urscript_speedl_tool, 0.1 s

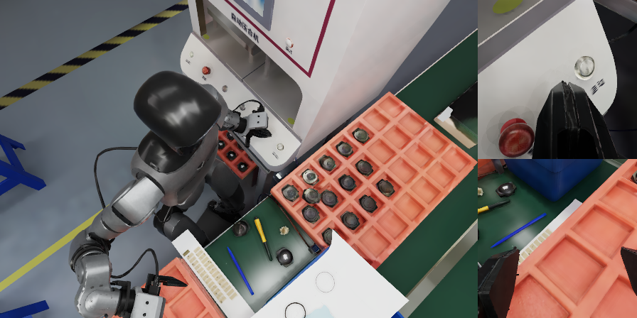R -132 718 -41, 81 57 -9, -13 2 -99, 80. L 98 861 457, 83 55 -1, -8 10 -99, 0. Camera 890, 0 92 40, 100 0 0

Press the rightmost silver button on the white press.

speedl(in_tool([0.000, 0.000, 0.000, 0.00, 0.00, 0.00]), a=5) # right
rq_move(0) # right
speedl(in_tool([-0.004, 0.032, 0.029, -0.06, -0.10, 0.07]), a=5) # left
rq_move(255) # left
